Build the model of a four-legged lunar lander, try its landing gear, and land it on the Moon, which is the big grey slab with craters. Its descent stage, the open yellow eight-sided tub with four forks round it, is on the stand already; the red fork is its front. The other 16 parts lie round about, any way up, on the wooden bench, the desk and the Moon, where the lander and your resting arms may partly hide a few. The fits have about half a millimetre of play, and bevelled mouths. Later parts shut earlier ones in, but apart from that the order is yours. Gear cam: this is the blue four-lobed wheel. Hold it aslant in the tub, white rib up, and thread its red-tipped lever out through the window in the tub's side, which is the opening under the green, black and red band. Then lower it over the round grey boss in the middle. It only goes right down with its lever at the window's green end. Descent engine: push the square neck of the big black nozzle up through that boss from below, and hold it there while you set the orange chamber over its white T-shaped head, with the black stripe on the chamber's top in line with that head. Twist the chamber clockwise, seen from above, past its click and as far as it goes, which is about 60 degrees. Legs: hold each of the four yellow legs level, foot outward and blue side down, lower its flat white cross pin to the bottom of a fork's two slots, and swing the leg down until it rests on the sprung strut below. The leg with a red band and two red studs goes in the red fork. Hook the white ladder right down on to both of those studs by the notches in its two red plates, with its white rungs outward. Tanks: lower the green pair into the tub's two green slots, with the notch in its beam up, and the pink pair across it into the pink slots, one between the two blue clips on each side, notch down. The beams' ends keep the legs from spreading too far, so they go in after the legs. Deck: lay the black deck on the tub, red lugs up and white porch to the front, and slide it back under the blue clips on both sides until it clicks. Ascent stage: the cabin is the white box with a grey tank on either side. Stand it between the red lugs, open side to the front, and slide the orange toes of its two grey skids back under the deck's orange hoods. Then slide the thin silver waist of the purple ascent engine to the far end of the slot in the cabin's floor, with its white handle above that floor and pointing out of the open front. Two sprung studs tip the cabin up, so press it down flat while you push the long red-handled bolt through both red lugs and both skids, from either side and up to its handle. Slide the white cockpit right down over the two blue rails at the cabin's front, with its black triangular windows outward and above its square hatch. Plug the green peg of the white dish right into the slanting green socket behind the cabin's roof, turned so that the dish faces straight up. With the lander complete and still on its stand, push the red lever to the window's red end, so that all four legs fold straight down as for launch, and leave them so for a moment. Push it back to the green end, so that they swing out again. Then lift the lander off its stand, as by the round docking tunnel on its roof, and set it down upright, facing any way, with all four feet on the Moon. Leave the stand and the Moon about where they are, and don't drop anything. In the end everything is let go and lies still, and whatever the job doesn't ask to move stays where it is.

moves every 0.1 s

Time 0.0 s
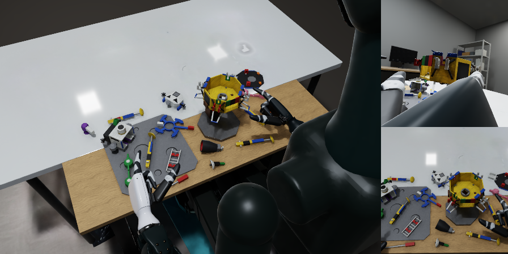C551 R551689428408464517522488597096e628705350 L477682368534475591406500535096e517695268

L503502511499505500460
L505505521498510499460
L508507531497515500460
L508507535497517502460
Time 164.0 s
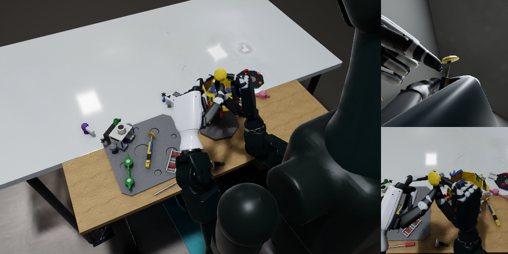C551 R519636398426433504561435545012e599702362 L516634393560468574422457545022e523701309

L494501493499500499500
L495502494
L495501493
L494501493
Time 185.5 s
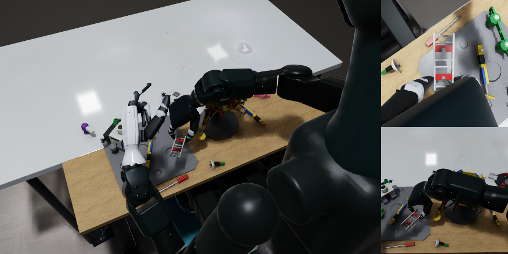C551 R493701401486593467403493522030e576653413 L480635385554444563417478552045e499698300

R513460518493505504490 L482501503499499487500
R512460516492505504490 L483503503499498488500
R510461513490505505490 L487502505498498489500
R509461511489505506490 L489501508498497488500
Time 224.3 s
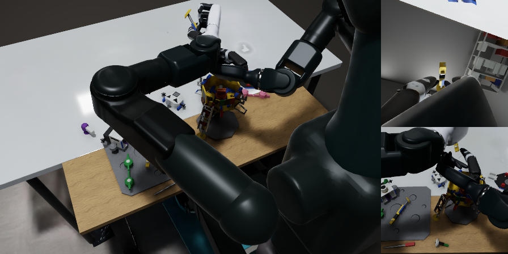C551 R516643433453511588417529452029e596604426 L506633452463546581582475552011e463611359

R521507498491498501519 L496507503500507486495
R532510500487497501511 L490510503500506483495
R539512503486497501500 L487512503500505484495
R533509506489499501500 L491510501500504489495
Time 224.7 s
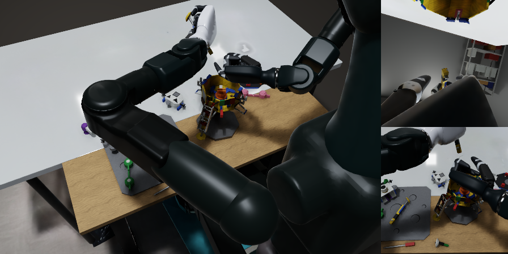C551 R526647430448524582420520443040e608604428 L505636453481551584581460543011e459617355

R532513512491501501500 L491511501500503490495
R532518512490500501500 L494510501501504488495
R535524512489500500500e551516501 L493511502501504487495
R536524516490501500500e551516499 L492513502501503487495
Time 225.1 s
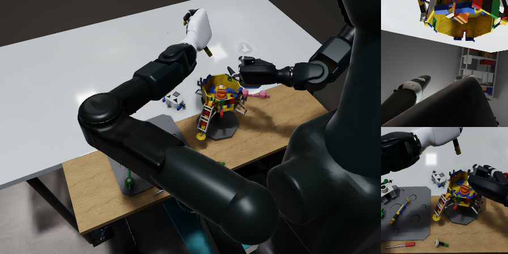C551 R535653432444534576423512438040e623608429 L504639453495551586577447536011e457623352

R536526517490501500500 L492513502502503487495
R533524518492501500500 L493513501502503488495
R533525519493502499500 L492514501502502487495e499529492
R532526519492502498500 L492514501502502486495e501532492
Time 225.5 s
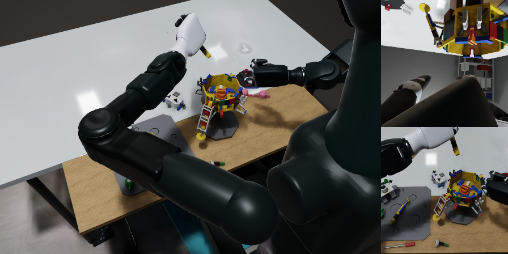C551 R545662436443543570424505435040e637612427 L501642454507547588568434530011e456631349

R529524517493501498500 L491515501501502487495
R529523518495501498500e534515490 L494517501501502487495
R529526517495501497500e534518489 L494515502502501486495
R533531518494502496500 L494515502503500487495
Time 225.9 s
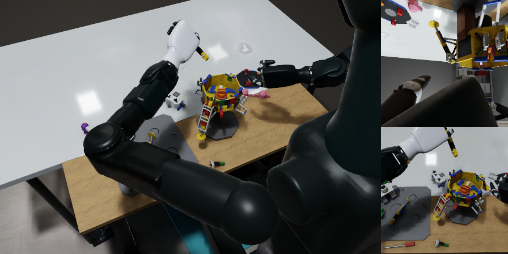C551 R554670441443550565426502433040e648616424 L499647455518542589557422526011e457641347

R533535518493502495500 L493516501503500487495
R530531518494502495500 L493516501503500486495e511533495
R528530518494502495500e519514491 L492516502503499487495e513534495
R526530518494501495500e517517492 L494519501503499486495
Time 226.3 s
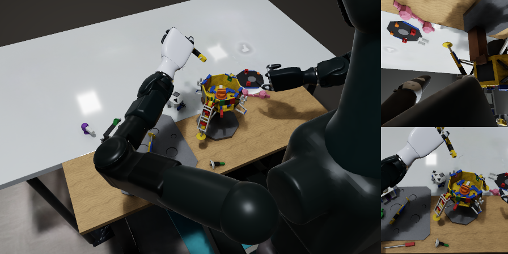C551 R562680447445557560426500432040e654619421 L497651455525534591543412521011e460652346

R529535519494502494500 L495520501503499486495
R530538518494502493500 L494519501503498487495
R523534518494501495500 L493519501503497487495
R519532520494500496500e504520497 L493519501503497487495
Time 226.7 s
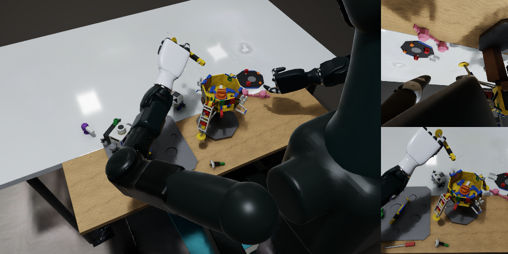C551 R571692454449566556426501433040e656624420 L495657456528525593527405517011e466661345

R517532519495500495500e503523497 L493520501503496487495e522530498
R518537516494501495500 L493522501503495487495e527532498
R518541513493501494500 L495525501503495486495
R512533513494501496500 L496525501503496487495
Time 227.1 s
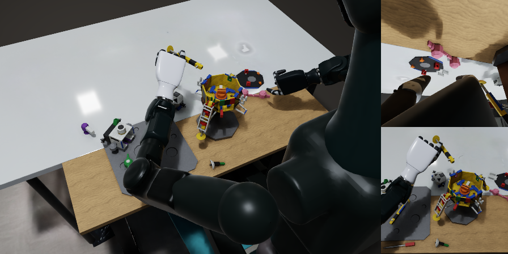C551 R577704461454573551426500433040e656631420 L492665456526516595511401513011e474671345

R504526510496500498500 L499523500502496490495
R501523507497500498500e495523499 L499521499501497493495
R500521504e497523497 L501518499500498494495
R504522501497500498500 L500515499500498495495e516512500
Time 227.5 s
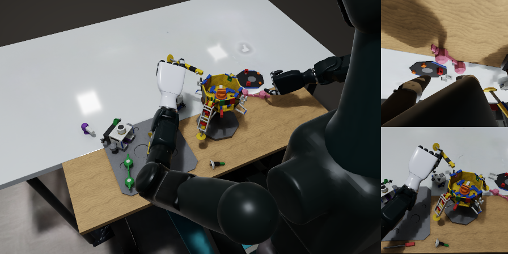C551 R577709466455574549425499433040e653637420 L492672456524512596502401512011e480675345

R506519498497500497500 L500509499501499497495e514510500
R501512500 L500507499
R499509501e500514497 L500506499
R498510501e500516496 L501506499
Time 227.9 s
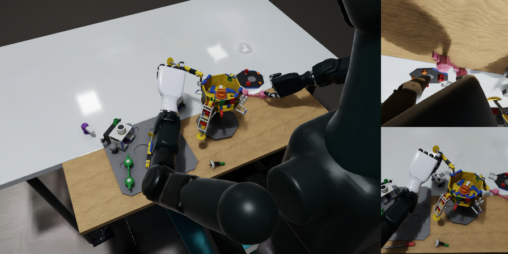C551 R577712467455575549425499433040e652641420 L492674456523511597500401511011e484678345

R501514499 L502506499
R502517497 L502506499
R500511499 L501505499
R499506499 L500503499e506505499
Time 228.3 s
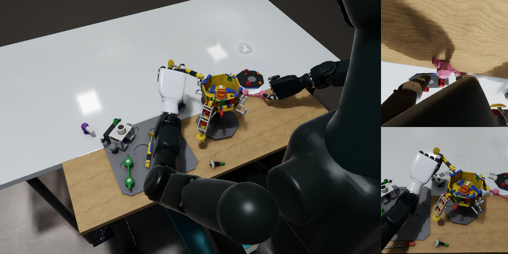C551 R577716467456576548425499434040e651644419 L493676456523511597499401511011e485678345

R500503498 Le505504499
R501502498
R501502499
R501502500
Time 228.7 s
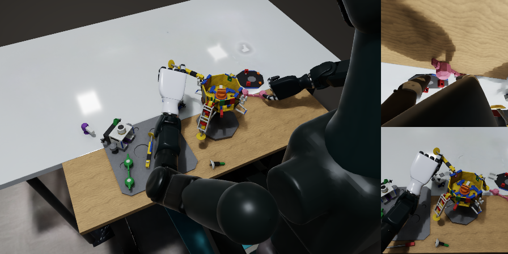C551 R577716467457576548425499434040e651644419 L493676456524511597500401511011e486679345

hold
hold
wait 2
L502501499498500501495
L503502498496499502495
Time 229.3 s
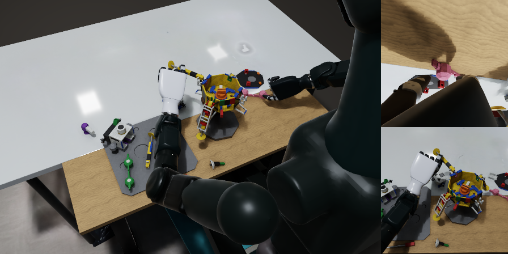C551 R577717467457576548425499434040e651644419 L493677456523513596499401513011e486679344

L504503497496499502495
L502503497496500503495
L501503497497500502495
Le501502497
